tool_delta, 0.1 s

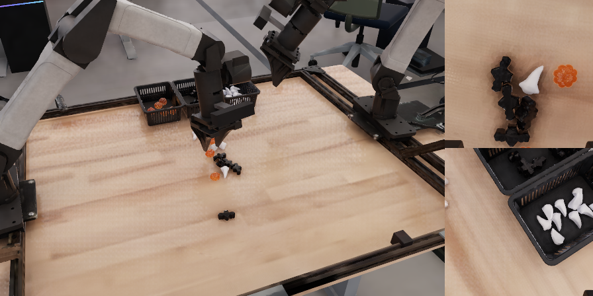R 148 475 993, -53 84 11, 21 0 98, 38. L -28 563 817, 15 97 -19, -84 2 -53, 32. Camera 595, 0 57 82, 100 0 0

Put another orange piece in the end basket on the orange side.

R500500500500500500501 L497506511497500499499
